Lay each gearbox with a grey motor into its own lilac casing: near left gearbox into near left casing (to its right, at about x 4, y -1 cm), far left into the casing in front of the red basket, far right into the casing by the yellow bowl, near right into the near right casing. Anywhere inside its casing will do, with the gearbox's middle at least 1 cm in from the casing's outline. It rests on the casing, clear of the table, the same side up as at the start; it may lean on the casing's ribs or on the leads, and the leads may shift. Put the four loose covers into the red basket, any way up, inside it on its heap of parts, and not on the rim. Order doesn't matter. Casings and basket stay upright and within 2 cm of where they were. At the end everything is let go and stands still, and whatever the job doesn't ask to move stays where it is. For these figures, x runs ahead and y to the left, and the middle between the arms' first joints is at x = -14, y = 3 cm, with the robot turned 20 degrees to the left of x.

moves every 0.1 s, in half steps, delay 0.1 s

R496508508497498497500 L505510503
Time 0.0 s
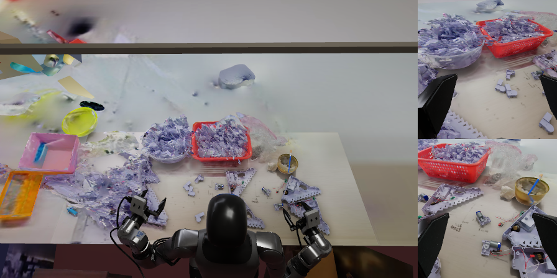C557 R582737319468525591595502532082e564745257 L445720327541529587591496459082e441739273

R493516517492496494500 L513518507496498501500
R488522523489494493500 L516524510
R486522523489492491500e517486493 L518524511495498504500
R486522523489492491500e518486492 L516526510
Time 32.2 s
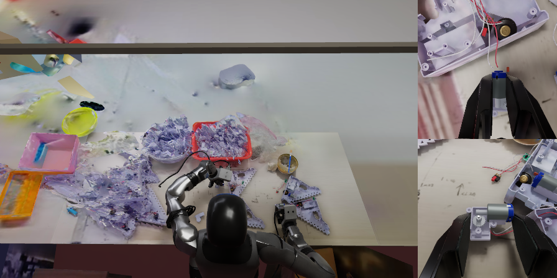C557 R580771329494548587600498508038e588716259 L513769356543589486470500405011e465720329

R507466508 L511472501
R501478510 L506482500
R499486509 L506490498
R498490507 L506492498
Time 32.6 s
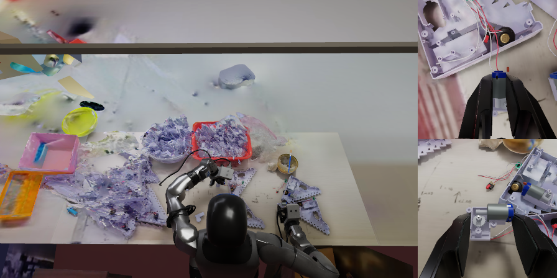C557 R581767329495548588600498507038e588712259 L514766356543589486470500405011e465718330

R498490507 L504492501
R500490506 L504492501
R499494504 L503492501
R501496502 L503494501
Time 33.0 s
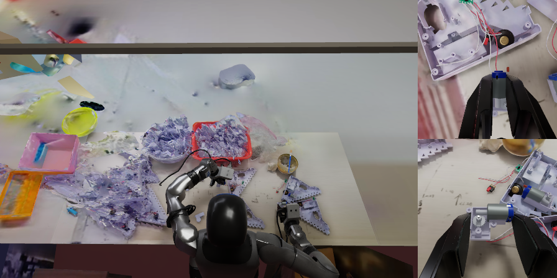C557 R581766330494547588600499507038e588712259 L514765356544589486470500405011e465718330

hold
hold
hold
hold
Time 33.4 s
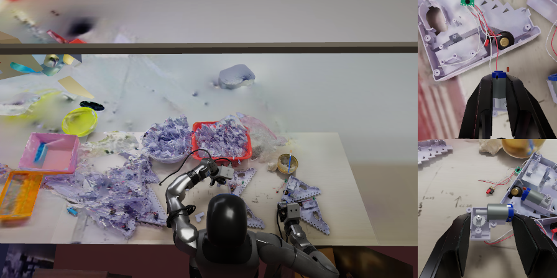C557 R581766330494546589600499507038e588712259 L515765356544589486470500405011e466718330

R511500496499504498490 L511500496
R521498493500510500490 L523498493500504500490
R531498490500514500490 L531498490
R534498489500514500490 L531498490
R536498489499514498490 L527500493501502502490
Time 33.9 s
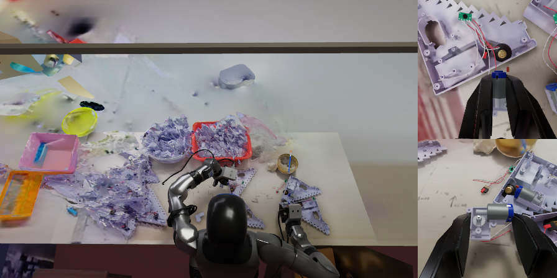C557 R584765329498546589600499503038e588711259 L519764355544588484468499405011e468718331

R534498489500514500490 L529498493
R534498489500516500490 L527500493500504500490
R536496489500520500490 L523504493
R538498488499522498490 L523504493501502502490
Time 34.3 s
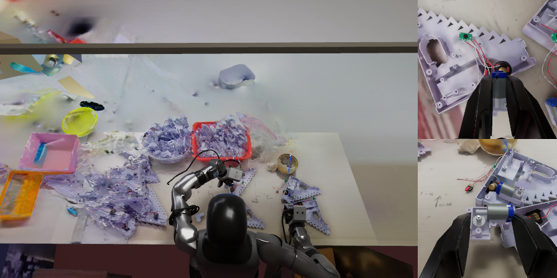C557 R589765327505546589600499495038e588710257 L524763353544588483466499406011e472718331

R538498488500522500490 L525504492501504502490
R536498489500520500490 L522506495
R538500486500520500490 L518510496
R539502485500522500490 L518510496501502502490
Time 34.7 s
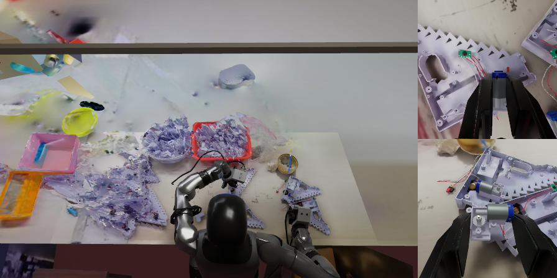C557 R594764325516546587599499483038e587710256 L529764352544588482464499407011e476718332

R536502487498520501490 L514510498
R536506487497518499490 L512512498503504501490
R536512489497516499490e493516490 L512516498
R531512490499514498490e493518490 L510516499
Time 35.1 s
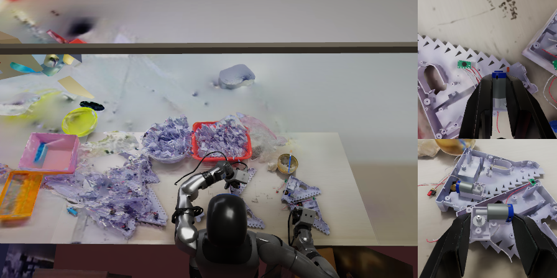C557 R600765324525546585596499472038e587710255 L532765351544588481463498407011e478719331

R527518492497510499490 L508520499
R523522495497508499490 L506522498
R518528492496506499490 L504522499
R512528492 L500520500
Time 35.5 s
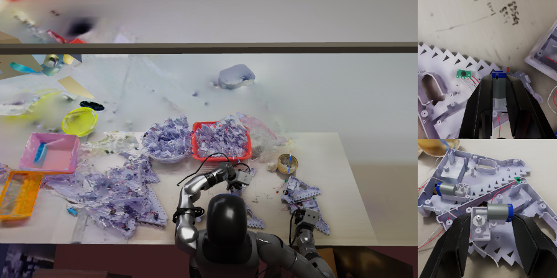C557 R604767324531545584594499466038e586714255 L534767350544588481463499407011e480720331

R508524493 L500518500
R505522494 L498516501
R503518495 L498514501
R502514493 L498512501
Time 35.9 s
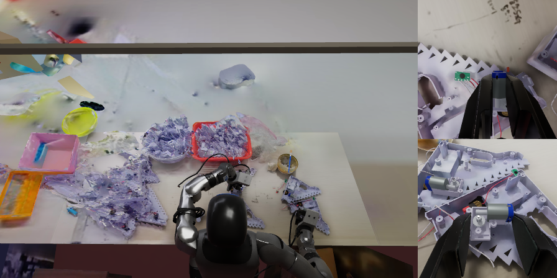C557 R605770324532545583594499465038e586716255 L534769350544588481463499407011e481721331

R502510493497500499522 L497510499501502504520
R501508496497500499522 L497510499501502504520
R501506496497500499518 L497508499501502504515
R501506496 L497506499
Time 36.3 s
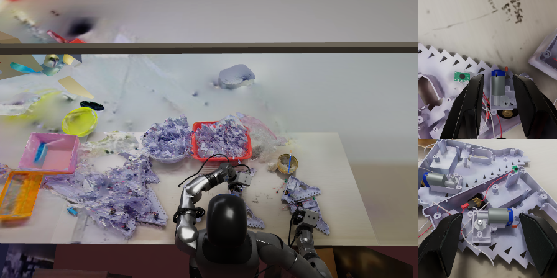C557 R605771323532546583594499465057e585717255 L535769350544588481463499407029e481721331

R501504496 L497506499
R501504497 L497504499
hold
R499490496 L498494501
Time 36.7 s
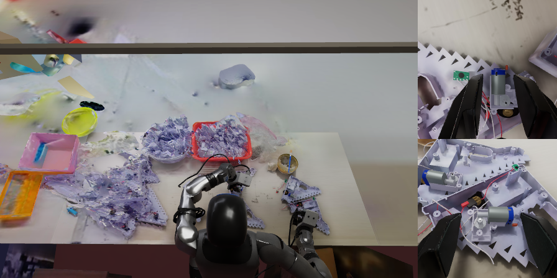C557 R605771323532546583594499465058e586717255 L534770350543589482462499407030e482721331

R498476494 L498486501
R497464497 L497478503
R497468503 L498480501
R497470505 L499482503
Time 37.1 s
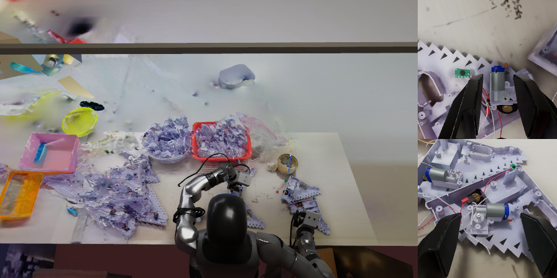C557 R605769321531548582594497466058e586713254 L534768351542589482462499408030e481720331

R499474503 L500484500
R497474499 L501484502
R498476501 L500486500
R498476501 L501486502
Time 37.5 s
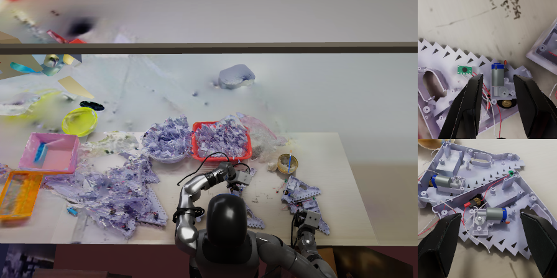C557 R604765320531548582594497466058e586710254 L533767351541589483462500408030e480719331

R499478503 L500486500
R499480503 L501486502
R499482503e495494491 L500488500
R498484501e494496489 L501488502e496504499
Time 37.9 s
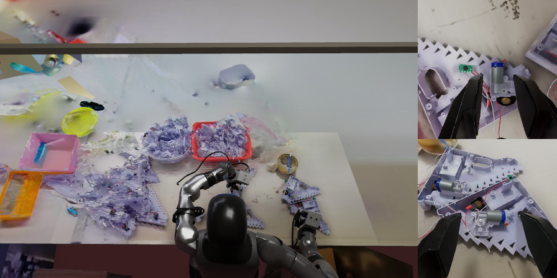C557 R604763320531547583594497466058e586707253 L533766351541589482462500408030e480719331

R498486501 L501488502
R498488501 L499490504
R498488501 L499492503
R498488501 L500492500
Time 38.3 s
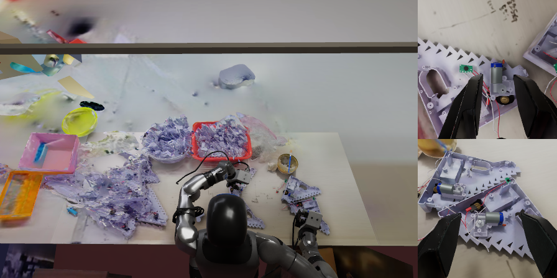C557 R604761319532547582594498465058e585706252 L533764351542589481462499408030e480719331

R498488501 L499492503
R498488501 L499492503
R500486500 L499490504
R500486500 L499490504
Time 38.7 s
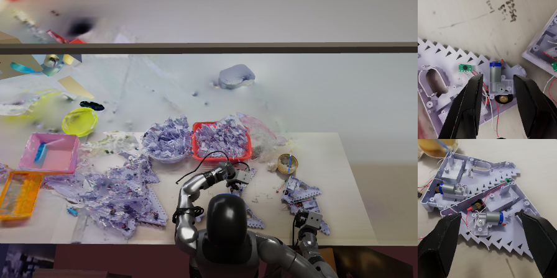C557 R604760318532547582594497466058e585705251 L532764351542589481462499408030e479719331

R501486502 L499490504
R499486503 L499490503
R499490503 L501490502
R499492503 L503492501
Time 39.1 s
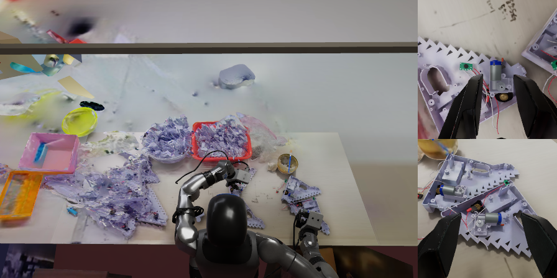C557 R604758318532547582594497465058e585703251 L532763351542589481462499408030e479718332

R499494503 L503492501
R501494502 L503494501
R501494502 L503494501
R501496502 L501496502
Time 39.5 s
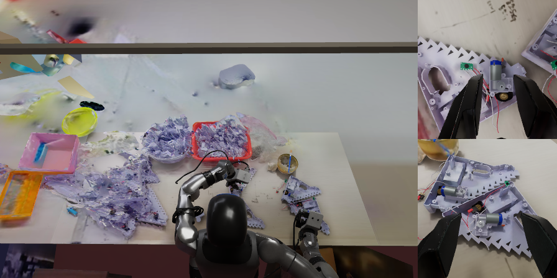C557 R604758318532547583594497466058e585703251 L532763351542589482462499408030e479718332

hold
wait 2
L489500497501496497500
L479500492501492497500
L474502483499490496500
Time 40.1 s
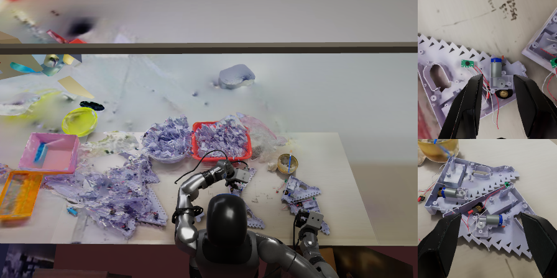C557 R604757318532546583594498465058e585703251 L530762351543589483464500407030e477718332

L478504476497490497500
L476504478497490497500
L478502478499492496500
L482500483499492496500
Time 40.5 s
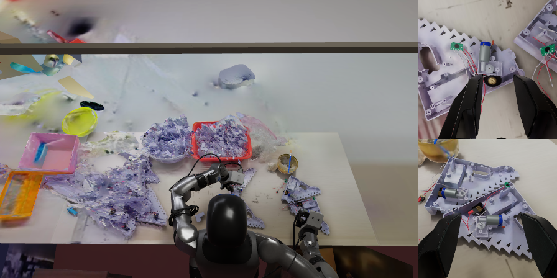C557 R604757318532546583594498465058e585703251 L525763349545588486470500405030e470720331

L482502483499490496507
L478502484498486494507
L475502481498484494500
L477500480498486494500
